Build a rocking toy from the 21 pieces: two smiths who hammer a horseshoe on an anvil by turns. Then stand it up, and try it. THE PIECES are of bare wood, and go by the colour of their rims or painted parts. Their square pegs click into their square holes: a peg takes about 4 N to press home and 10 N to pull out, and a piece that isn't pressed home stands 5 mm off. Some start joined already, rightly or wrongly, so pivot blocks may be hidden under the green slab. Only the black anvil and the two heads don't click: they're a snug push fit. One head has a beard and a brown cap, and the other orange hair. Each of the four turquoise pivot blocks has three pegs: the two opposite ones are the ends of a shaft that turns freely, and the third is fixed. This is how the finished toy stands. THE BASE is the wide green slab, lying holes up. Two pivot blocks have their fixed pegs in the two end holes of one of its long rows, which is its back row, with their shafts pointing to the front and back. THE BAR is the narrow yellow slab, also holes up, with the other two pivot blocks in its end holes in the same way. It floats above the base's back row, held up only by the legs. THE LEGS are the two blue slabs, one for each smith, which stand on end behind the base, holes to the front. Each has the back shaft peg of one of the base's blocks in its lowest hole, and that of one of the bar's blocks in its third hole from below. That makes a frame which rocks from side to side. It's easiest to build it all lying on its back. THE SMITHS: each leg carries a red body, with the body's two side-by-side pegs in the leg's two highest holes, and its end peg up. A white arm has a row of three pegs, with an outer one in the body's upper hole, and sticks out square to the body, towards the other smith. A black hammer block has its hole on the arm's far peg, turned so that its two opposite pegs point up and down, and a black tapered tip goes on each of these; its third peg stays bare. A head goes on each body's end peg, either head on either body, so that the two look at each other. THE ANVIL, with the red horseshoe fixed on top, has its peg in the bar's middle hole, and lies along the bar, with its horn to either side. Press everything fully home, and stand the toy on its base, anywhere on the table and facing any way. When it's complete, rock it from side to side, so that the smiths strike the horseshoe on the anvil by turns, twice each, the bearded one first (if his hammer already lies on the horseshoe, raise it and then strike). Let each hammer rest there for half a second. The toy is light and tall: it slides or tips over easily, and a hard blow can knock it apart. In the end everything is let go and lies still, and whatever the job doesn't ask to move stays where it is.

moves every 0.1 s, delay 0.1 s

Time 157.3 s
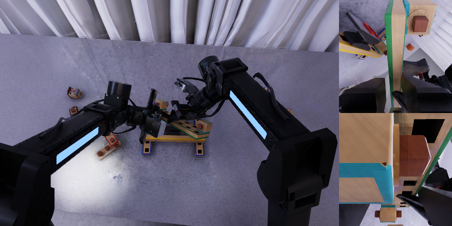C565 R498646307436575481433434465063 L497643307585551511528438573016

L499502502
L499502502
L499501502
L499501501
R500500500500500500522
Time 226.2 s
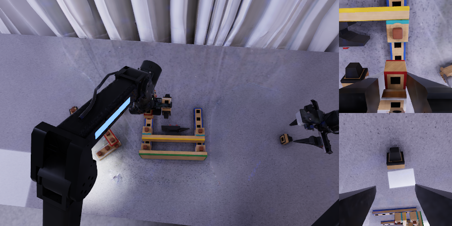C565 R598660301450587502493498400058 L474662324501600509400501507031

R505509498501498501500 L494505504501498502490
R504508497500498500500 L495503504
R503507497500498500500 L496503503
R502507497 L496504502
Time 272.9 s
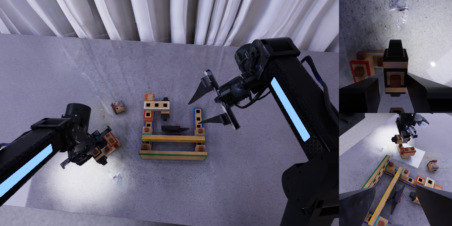C565 R511623302424561479460480589059 L429663288497600504424500435031

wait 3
L500501500
L500502500
L499502500
L499502500
hold
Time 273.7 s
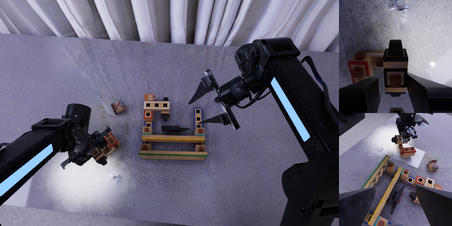C565 R511623302424561479460480589059 L429664288497600504424500434031

L500501501
hold
L500501501
L499501501
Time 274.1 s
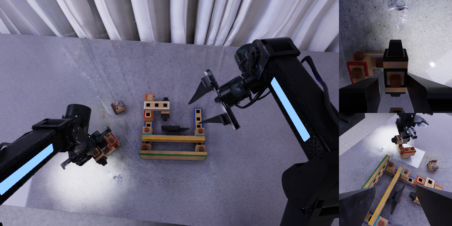C565 R511623302424561479460480589059 L429664288497600503424500434031

hold
L500501501
L500501500
L500501500
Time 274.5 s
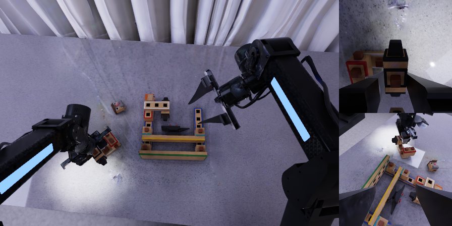C565 R511623302424561479460480589059 L428665288497600504425500434031

L500502501
L500502501
hold
hold
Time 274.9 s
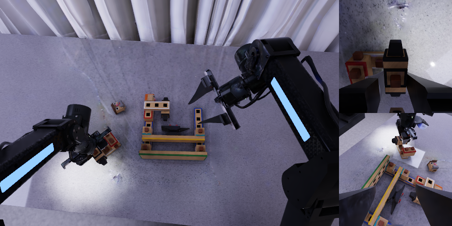C565 R511623302424561479460480589059 L428665288497600504424500435031

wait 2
L500501499
hold
L500501500
L500501501
L500502501
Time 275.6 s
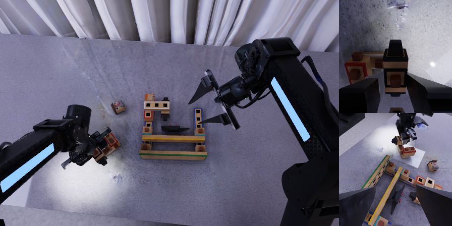C565 R511623302424561479460480589059 L428666288497600504424500435031

L500502500
L500502500
L500503500
hold
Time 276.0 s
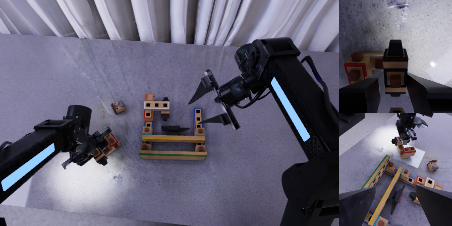C565 R511623302424561479460480589059 L428666288497600504424500435031

hold
hold
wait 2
L500502500501501500490
L500503499
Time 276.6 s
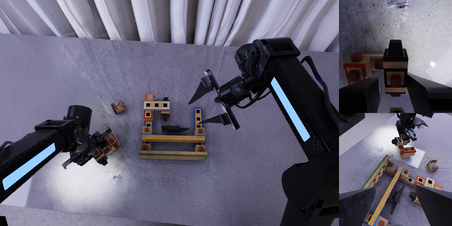C565 R511623302424561479460480589059 L428667288497600504424500435031

L500504499500500500490
L501503499
L501503498499500500490
L501503498
L501503498
L501503498
L501503498
L501503498
L501503498
L501503498
L501503498
L500499499
L499496500501500500490
L499495500
L499494502
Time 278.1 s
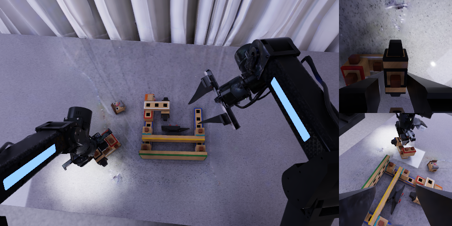C565 R511623302424561479460480589059 L428667287497600504424500435031

L499496503
L498498502
L499500501
hold
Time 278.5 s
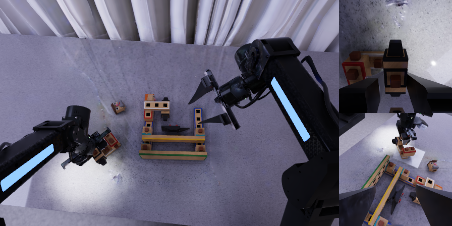C565 R511623302424561479460480589059 L427666288497600505424501435031

L500501501
L500501501
hold
L500501501
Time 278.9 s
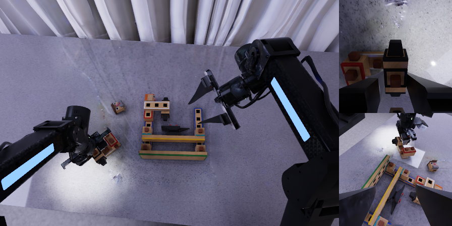C565 R511623302424561479460480589059 L427667288497600505424501435031

hold
hold
L500501500
hold
L500502500
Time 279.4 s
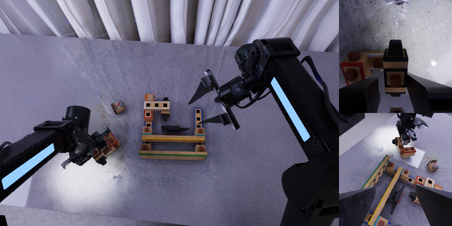C565 R511623302424561479460480589059 L427667288497600505424501435031

hold
L500502500
hold
L500502500
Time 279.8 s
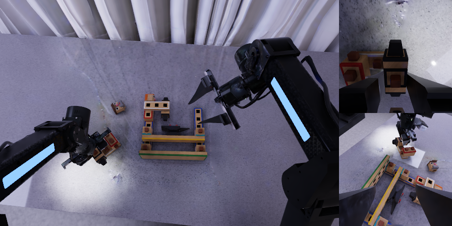C565 R511623302424561479460480589059 L427668289497600505424501435031

L500502500
hold
hold
hold
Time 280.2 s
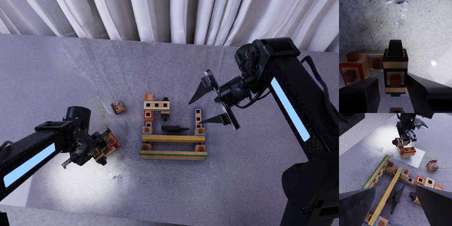C565 R511623302424561479460480589059 L427668289497600505424501435031

hold
L500503500
L500505500
L501506499499500499490
L501507498
L501506497
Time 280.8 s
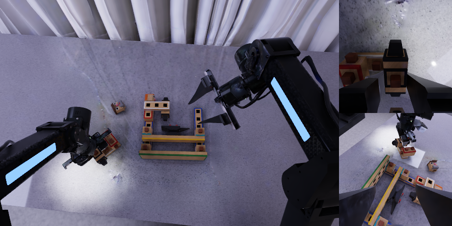C565 R511623302424561479460480589059 L427670289497600504424501435031

L501506496498500500490
L501505494497500500490
L501505494
L501505494
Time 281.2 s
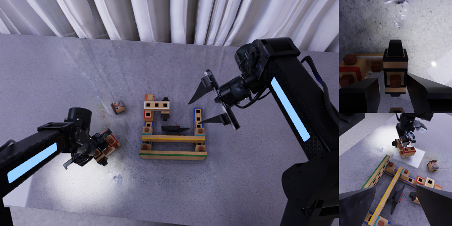C565 R511623302424561479460480589059 L427670288497600504424500435031

L501505494
L501505495
L501505495
L501505494
L501505494
L501505495
L500496497499500500490
L500488500500500500490
L500480499
L500475502
L506478506506505499490
L512482509511511498490
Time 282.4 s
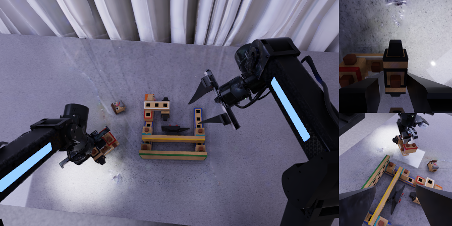C565 R511623302424561479460480589059 L427663289497600506423501437031

L517483513515514497490
L518483517516515497490
L518484518516515497490
L518484518517515497490
